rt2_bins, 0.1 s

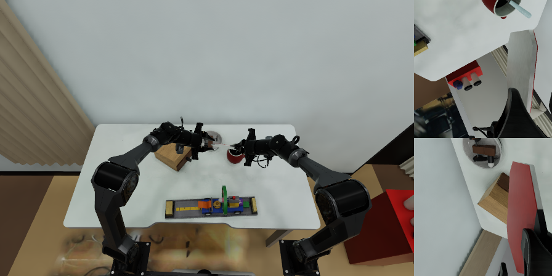R 376 -101 290, 47 52 -71, -87 15 -46, 5. L 386 12 298, 22 -72 -65, 88 -14 45, 30. Camera -110 18 1065, 57 1 -82, 0 -100 -1

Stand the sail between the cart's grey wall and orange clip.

0 129 128 128 128 128 128 255 128 128 128 128 128 128 176
